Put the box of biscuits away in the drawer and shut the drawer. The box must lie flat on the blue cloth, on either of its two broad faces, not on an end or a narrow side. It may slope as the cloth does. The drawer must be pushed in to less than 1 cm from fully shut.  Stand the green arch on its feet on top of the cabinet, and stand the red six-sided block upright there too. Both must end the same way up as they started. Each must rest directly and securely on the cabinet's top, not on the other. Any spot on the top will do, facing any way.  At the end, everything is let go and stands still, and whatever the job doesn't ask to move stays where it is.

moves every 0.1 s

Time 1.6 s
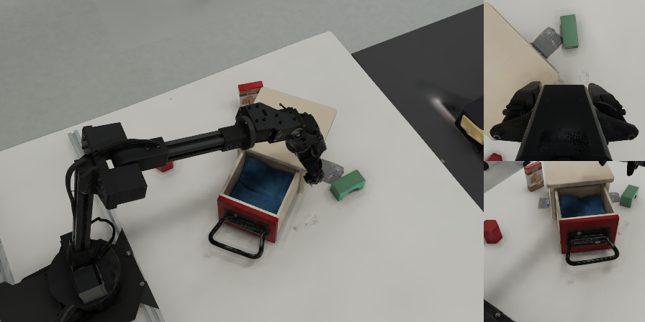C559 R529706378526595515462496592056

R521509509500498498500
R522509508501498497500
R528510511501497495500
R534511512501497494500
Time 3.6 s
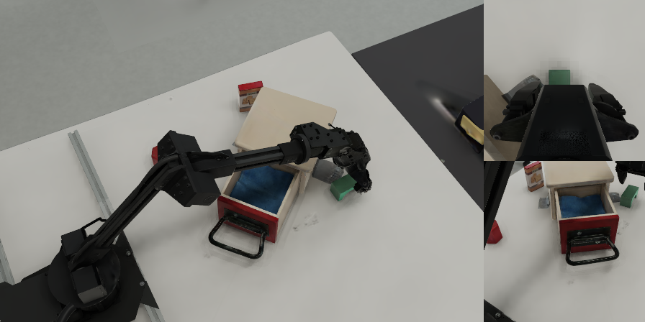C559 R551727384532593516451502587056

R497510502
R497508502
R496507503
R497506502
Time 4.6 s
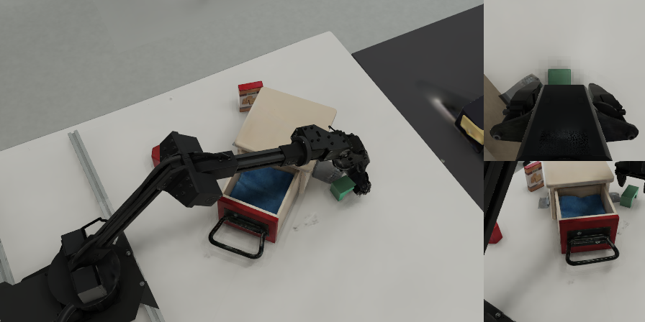C559 R551729385531594516451501587056

R494511505500499502500
R494515505
R494516504
R496514503
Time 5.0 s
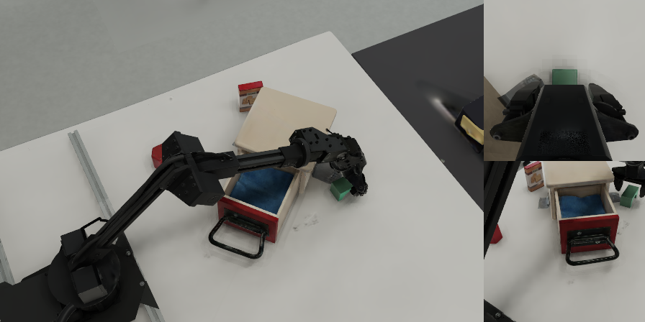C559 R550733386530594517450501587056

R497511502
R497509502
R497509501
R498509501
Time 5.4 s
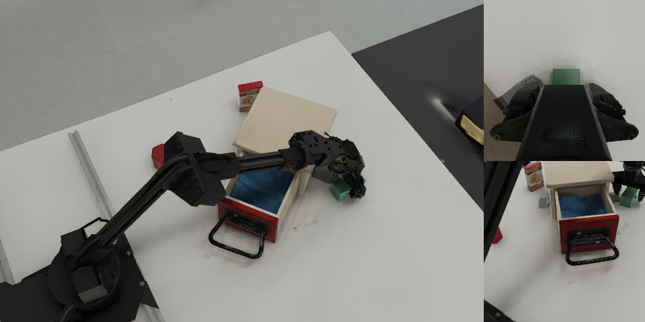C559 R550736386530594517450501587056

R498510501
R498507501
R497505501500499501460
R498502501500499501460
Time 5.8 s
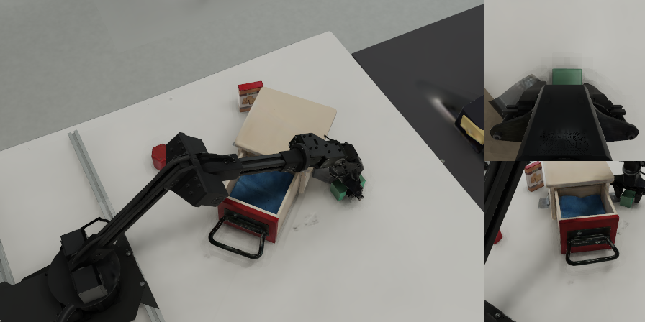C559 R550738386530594517450500587036

R498502500499500500460
R499501500499500500472
R498501501500500501472
R498502501500500501472
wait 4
R500488499500499499490
R502476498501499498490
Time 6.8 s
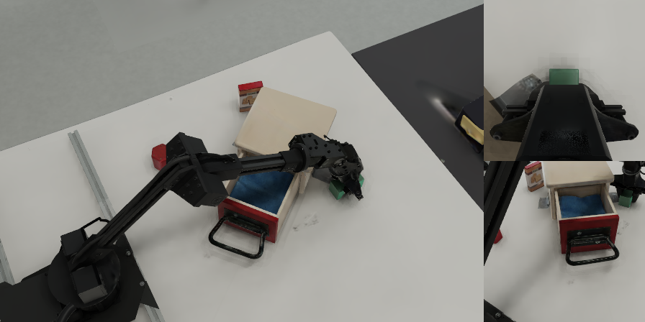C559 R549738386530594517450500586029

R502459498502497495490
R505443498503495493490
R504434501504494491490
R502433505505493490490
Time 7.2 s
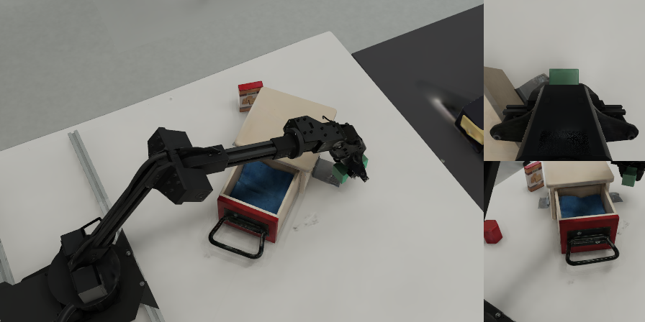C559 R549720387535591522442502582029

R489446513503489493490
R477461521501486497490
R472474527500486500490
R471482528500486501490
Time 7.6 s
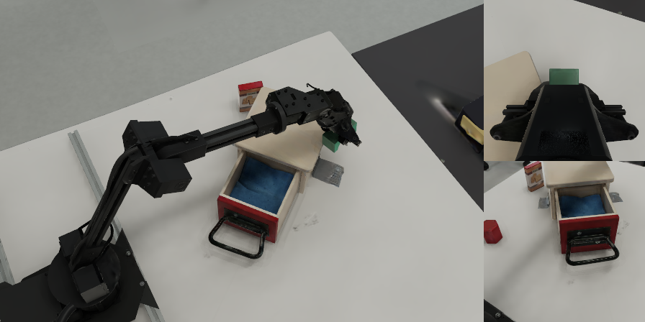C559 R541706396534589530428504570029

R474486523499487501490
R475490521499487501490
R476493520499487502490
R481495516499490502490
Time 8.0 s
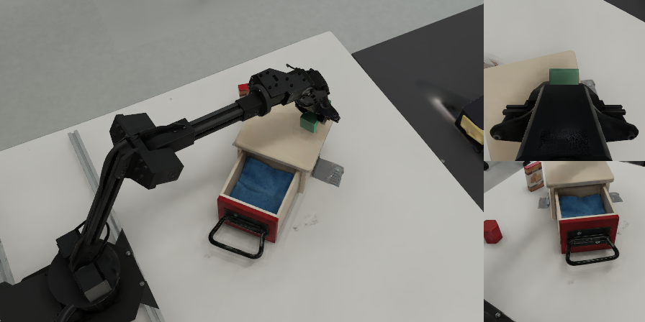C559 R531705405526591533417503556029

R490502509499494502490
R496508504498497503490
R498510502498498503490
R499511501498498503490
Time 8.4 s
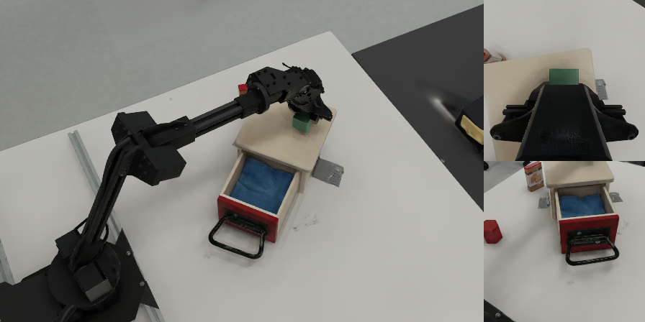C559 R529709407520593531414502551029

R499507501
R499505501499499502490
R500505500
R501505499499499502490
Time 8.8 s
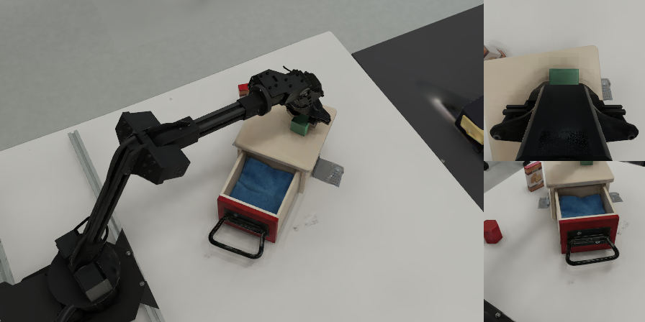C559 R528712407518594530413500550029

R501504499
R501503499
R501502498
R501501499
R502501499
R502501499
R502501498
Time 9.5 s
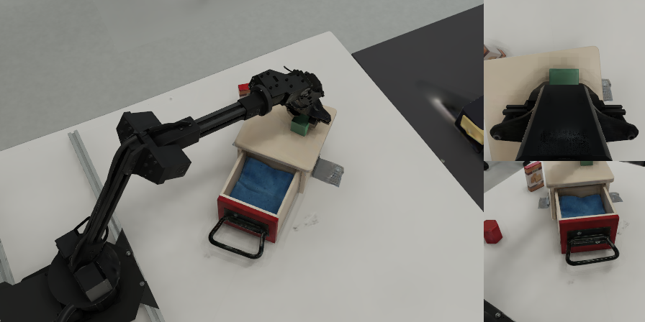C559 R528712407517594530413500549029

hold
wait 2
R500500500500500501528
R501501500500500501528
R500501500499500501523
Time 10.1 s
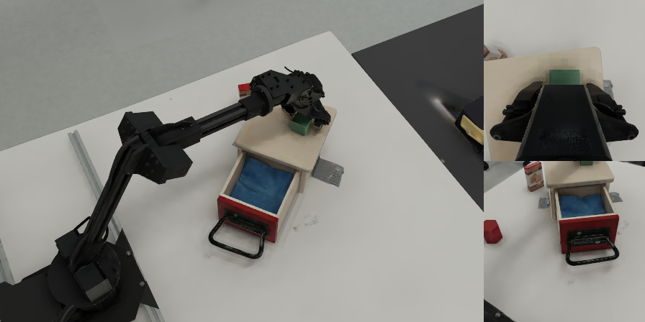C559 R528713408516594530413499549053

R500499498499500500506
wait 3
R500488500502500497500
R500477500504500494500
R499460502507500490500
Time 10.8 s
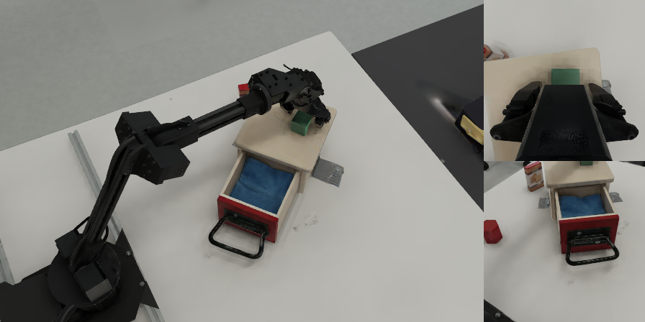C559 R528709407519593532413501549055

R498446505510499487500
R486456504509497489500
R474471501506496492500
R466491500503495497500
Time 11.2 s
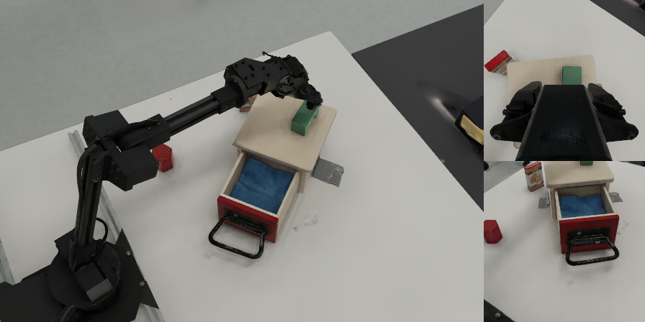C559 R522696407527588540412506547055

R464500500501494499500
R464507498500494501500
R476503500501496500500
R476502500501496499500
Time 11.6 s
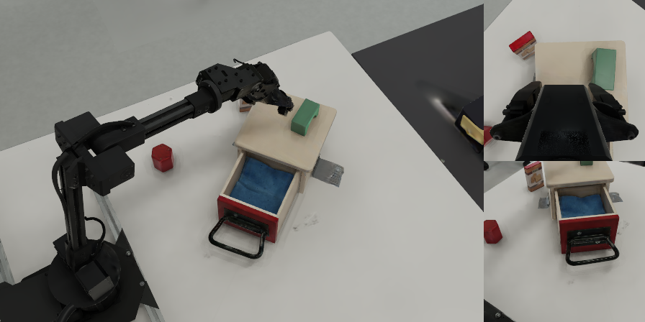C559 R510700405523589540409505541055

R470505499501495499500
R464508498500493500500
R475503500501495499500
R476503500501495499500
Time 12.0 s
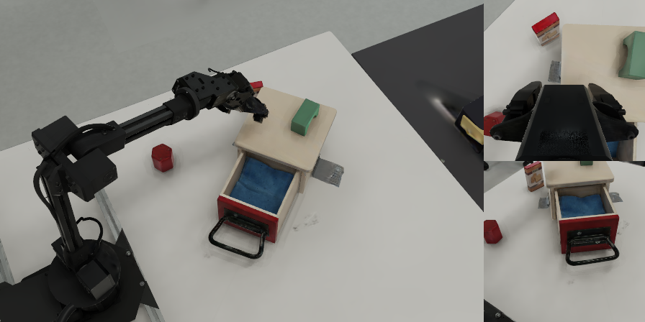C559 R499704404518590540406504535055

R470507499501494499500
R464508499501493499500
R475503500502495499500
R475504499502494499500
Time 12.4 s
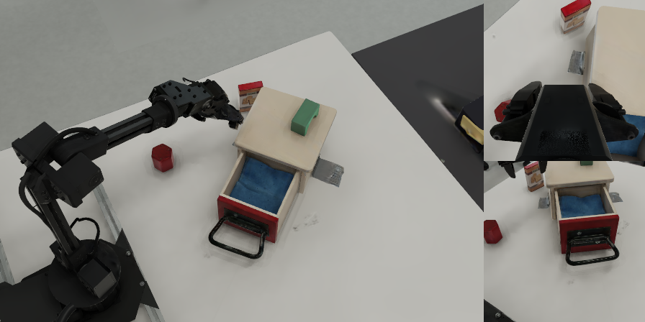C559 R488709403514590540404503528055

R470507499501492498500
R464510498501491499500
R476504500502494499500
R476505499501493499500
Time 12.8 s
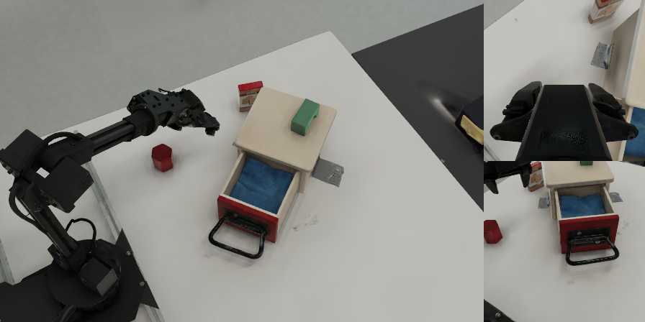C559 R476713402510591540402502518055

R471507498501491498500
R465510497501490499500
R476505499502493499500
R483508499500494499500
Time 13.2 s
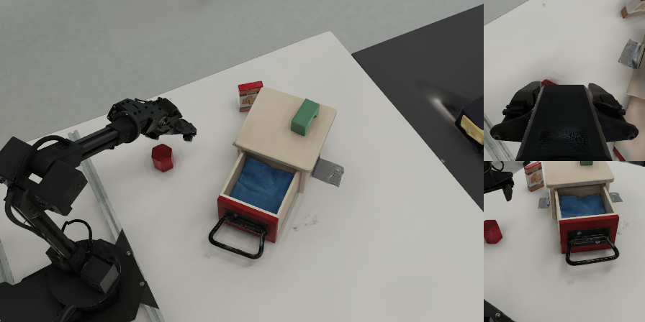C559 R466717401505591540400502507055

R486511499499495500500
R485513499498495501500
R488512499498496500500
R491510500499497500500
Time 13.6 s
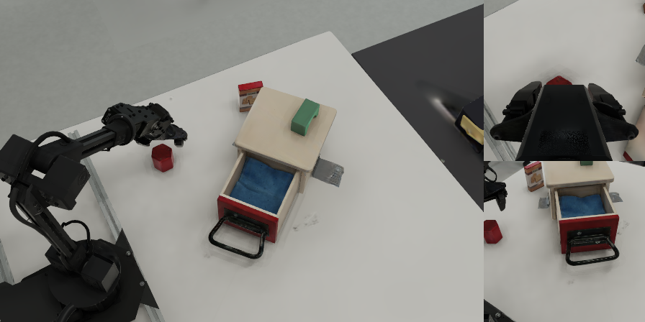C559 R461722400502593537400501502055

R492508500499497500500
R496504500
R497504501
R499505502500499499500
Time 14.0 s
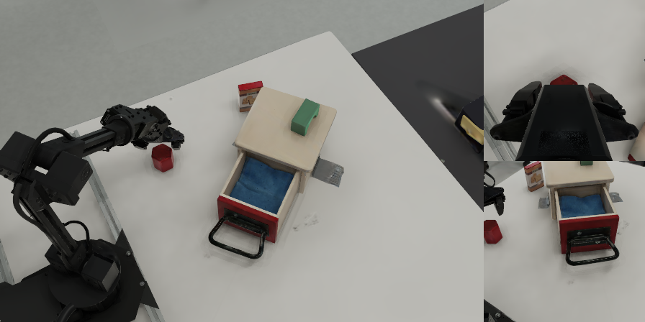C559 R459724400501593536400501500055

R498507501499499500500
R498507501499499500500
R498506502
R499503502
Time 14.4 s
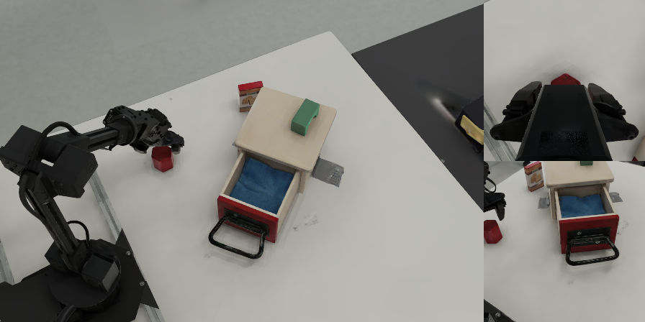C559 R459727400500594533400500500055

hold
R500499502
R500499502
R500499502
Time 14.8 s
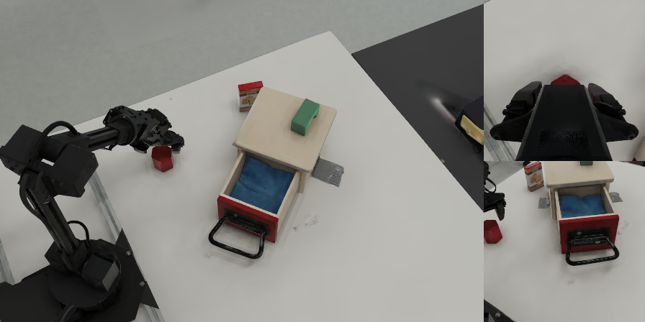C559 R459727400500594534400500499055

hold
hold
hold
hold
R501504500500500501500
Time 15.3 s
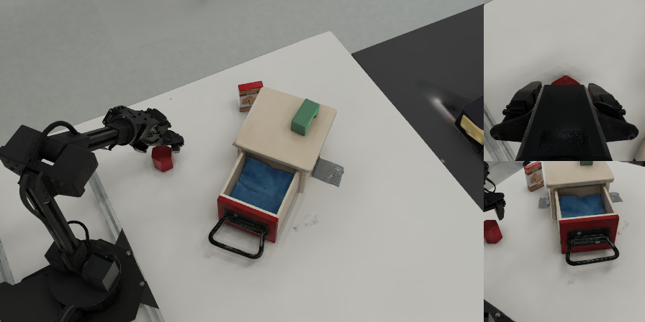C559 R459727400500594534400500499055

R501509499
R502514498
R501515497
R502513497
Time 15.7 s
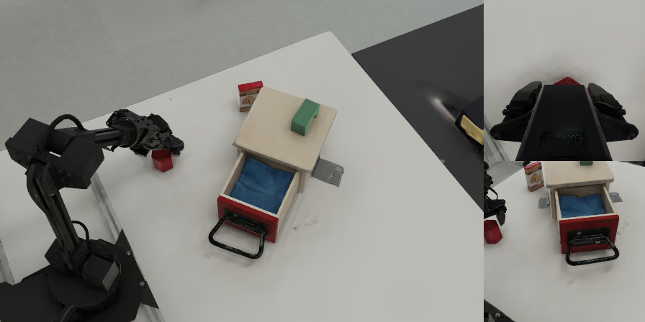C559 R458731400499594535400500498055

R502510498499500500500
R502509498
R502506499
R502506499
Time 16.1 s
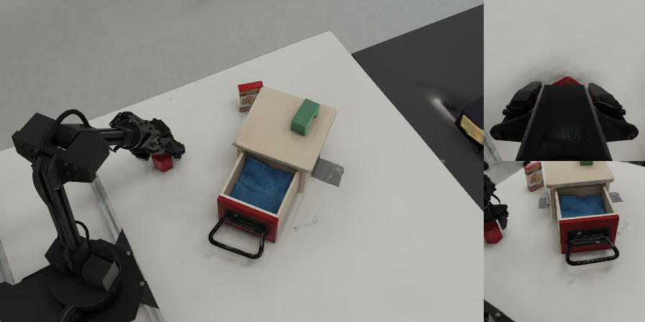C559 R459734400499594534400500497055

R502507499
R502508498
R502506498
R502503498499500500460
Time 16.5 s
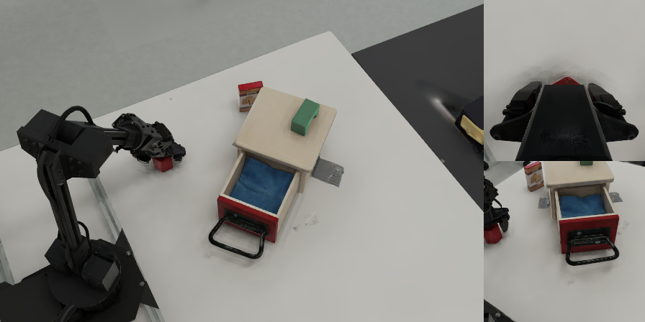C559 R459736400499594534400500497049

R502501499500500500460
R501501499500500500460
R502501499499501500462
R502501498499501500462
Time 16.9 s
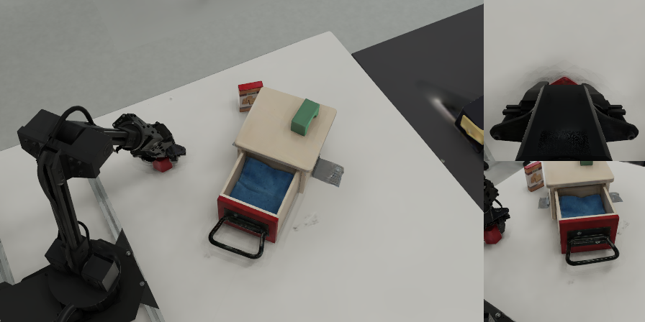C559 R459736400499594534400500496039

R501500499500500500462
hold
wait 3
R500487501503498499490
R498475502507495498490
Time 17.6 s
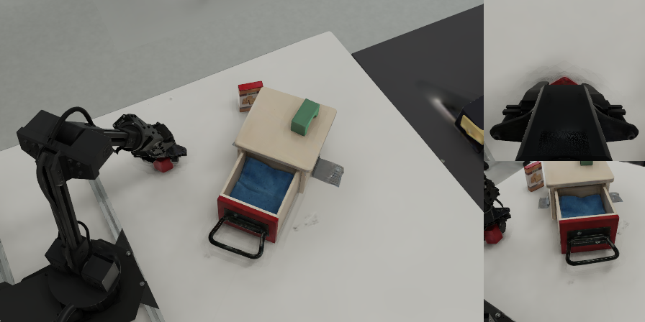C559 R459735400500593536400501495039

R498457504512494496490
R498445504515493494490
R508444507513493494490
R517448510510493494490
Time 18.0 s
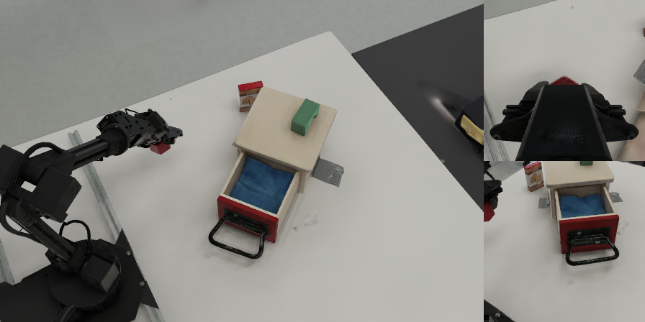C559 R461717400501588548401508487039

R527468511502494498490
R533481511497494501490
R535492509494496503490
R534495509494495503490
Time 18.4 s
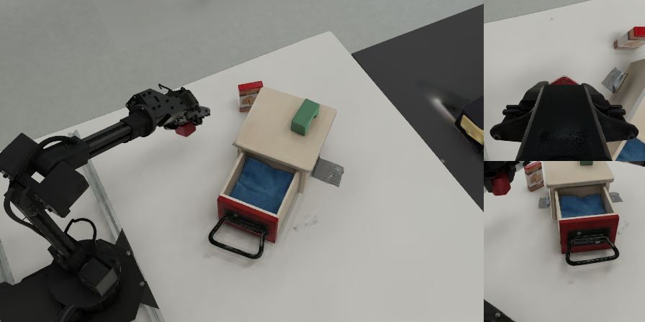C559 R474710404497589545402506480039

R534493510494493502490
R535493510494492503490
R524495507497495502490
R524496507497494501490
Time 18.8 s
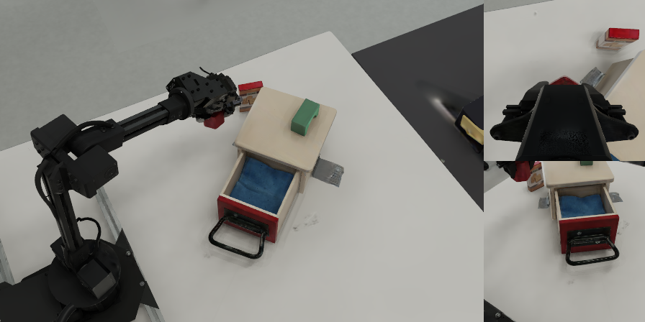C559 R486708407490592539404502472039

R528494508497490502490
R535493510497490502490
R524496506497494501490
R524496507498493500490
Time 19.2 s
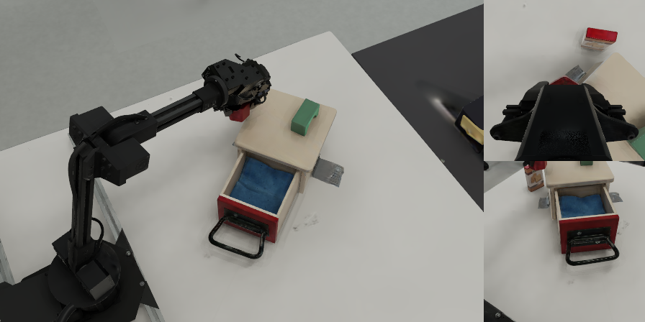C559 R497706409485593533408499461039

R527495508499490500490
R530497508499491500490
R521498505499493500490
R514503505499494500490
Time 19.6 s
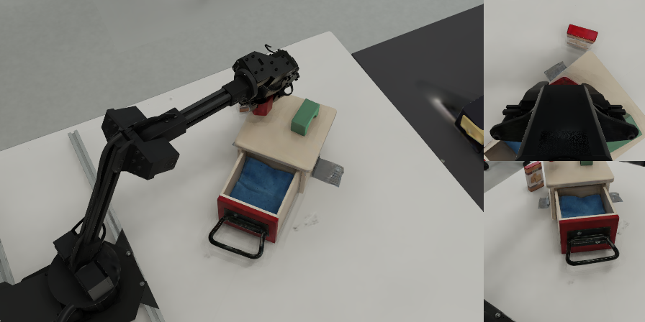C559 R508705412481593530412498452039

R511506504499495499490
R510507503500496499490
R508505502500496500490
R503502502500497500490
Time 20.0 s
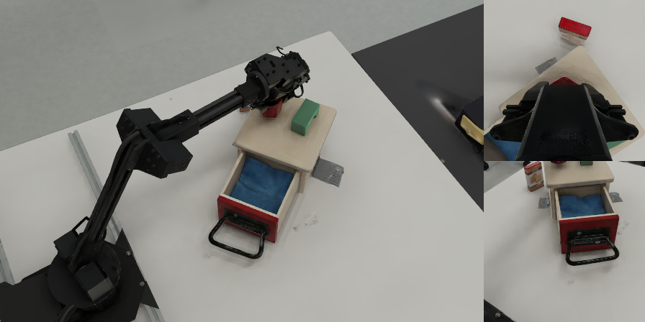C559 R512709412481594529415499448039

R500502502
R498503501
R498505502
R498505503
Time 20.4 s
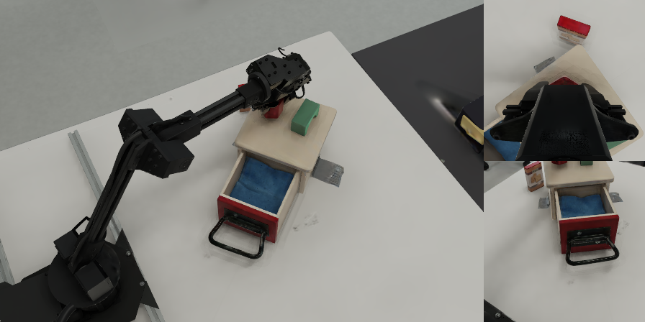C559 R512709412481594529415499447039

R498506503
R498504502
R498501502
R499501502
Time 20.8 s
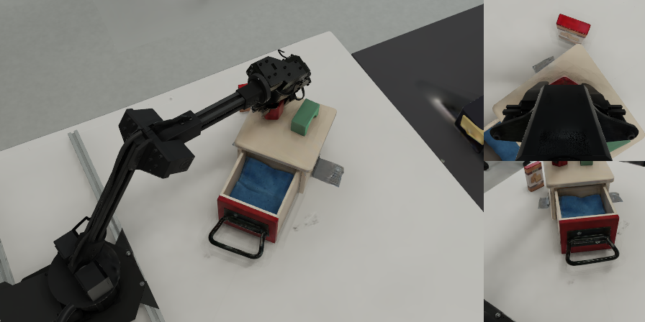C559 R512710412481594529415500447039

R498501502
R498501502
R498501502
R498501502
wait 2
R499501501500500501518
R500501501500500500518
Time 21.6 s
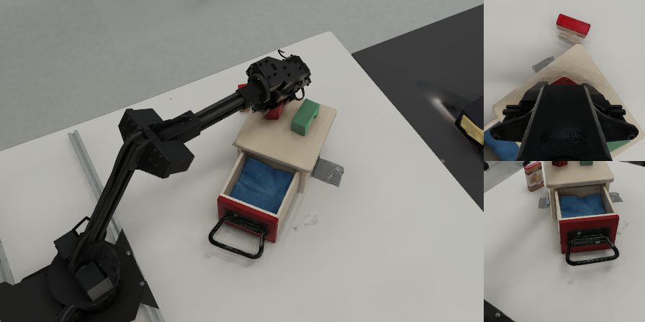C559 R512711412481594529415500447046

R500500500500500500516
R500498500
R500498500
R500497500
hold
R501487500
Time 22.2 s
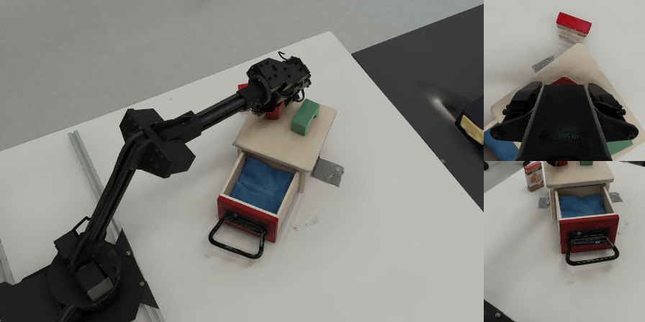C559 R512711412481594529415499447055

R503478500500501499500
R501466501
R499457503499500501500
R495461508501502500500
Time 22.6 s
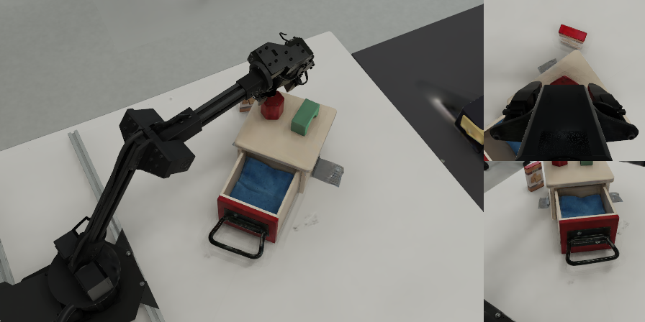C559 R512699413481594530415499448055

R491470515504505499500
R487495521504507500500
R486512525504509500500
R487516523504509499500
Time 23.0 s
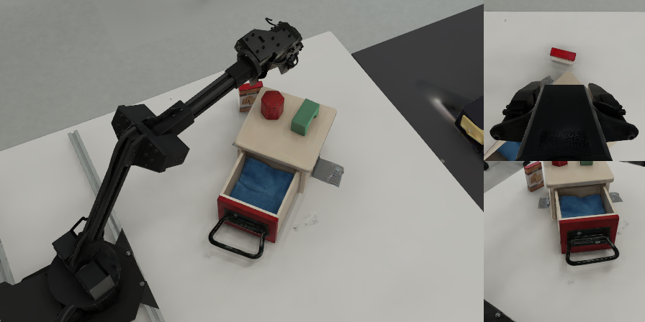C559 R509698422486592536409503458055

R486522521503508501500
R487524520503508501500
R488524519502508501500
R490519515501506502500
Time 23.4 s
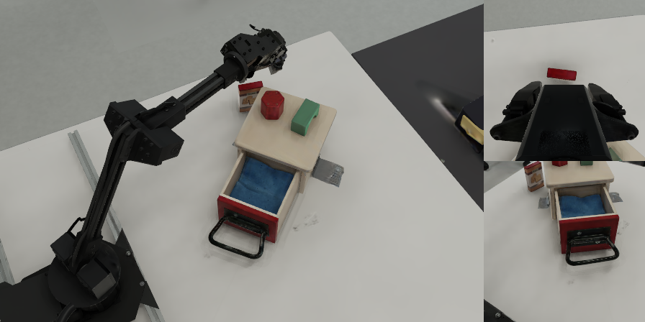C559 R504706429490590542405504468055

R492518511500505502500
R494520508500505502500
R495519507500504502500
R494516507500504502500
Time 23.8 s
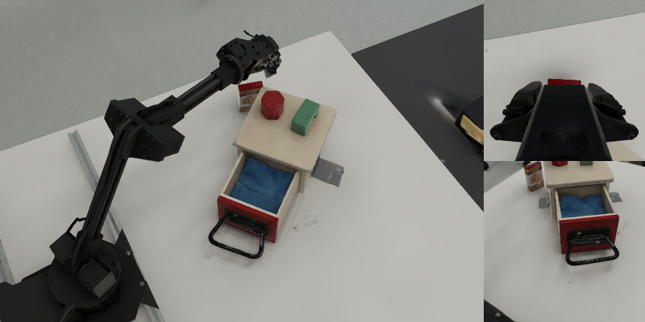C559 R503713433491590543404503474055

R495512506500503501500
R496509504
R497509503499502502500
R498510501499502502500
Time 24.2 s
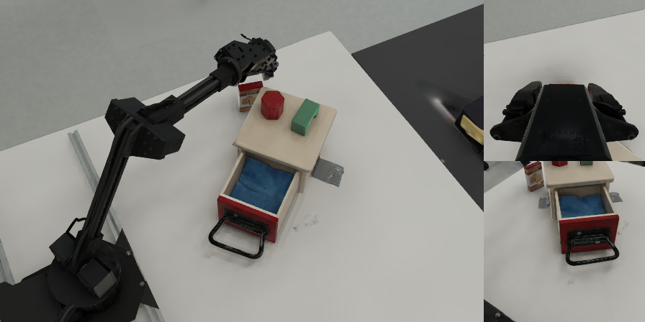C559 R502716434491590543403502476055

R499509501499502502500
R498508501
R498507501
R498504501
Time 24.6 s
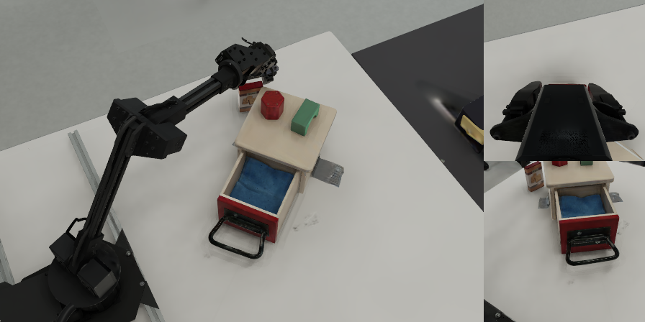C559 R502718434491590542403500478055

R499503501
hold
R499501501
R499501501
R499501502
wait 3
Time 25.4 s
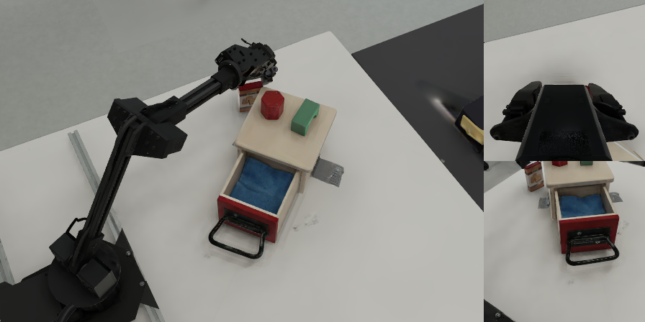C559 R501719434490590542403500478055

hold
R503498499
R505497498499501499500
R506497496
R505499496
R504499497
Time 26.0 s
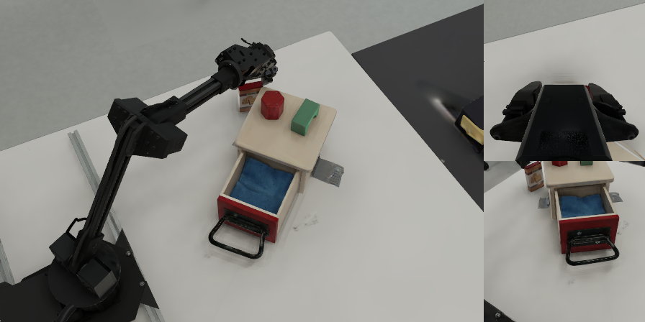C559 R502719434490590542402500479055

R503499498
R503499497
R502499497
R503500496
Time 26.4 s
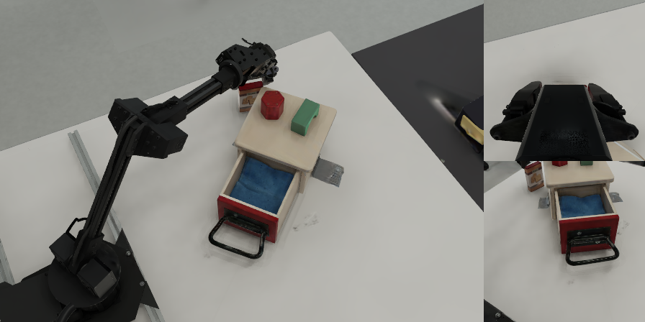C559 R502719434491590542402500479055

R502500498
hold
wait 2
R497505501
R495509502499499499500
